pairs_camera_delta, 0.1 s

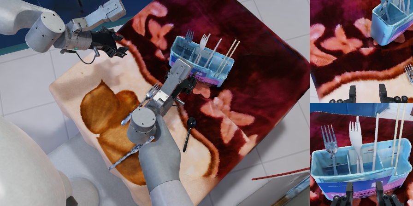R 96 -91 956, 51 -58 63, 82 54 -17, 32. L -99 -174 942, 60 -7 80, 44 86 -26, 33. Camera 1020, 0 -29 -96

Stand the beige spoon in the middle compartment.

R: position x=-15 y=+13 z=+7 rotation rx=-8.0 ry=-5.2 rz=+1.6 grip=-14 | L: position x=+0 y=+0 z=+0 rotation rx=+0.0 ry=+0.0 rz=-0.1 grip=+1
